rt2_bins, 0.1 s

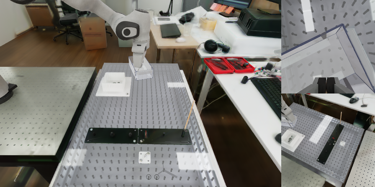R 628 397 63, -3 -1 -100, 8 -100 1, 1. Camera 829 -373 504, -19 75 -63, 97 25 0

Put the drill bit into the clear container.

0 128 128 128 128 128 128 204
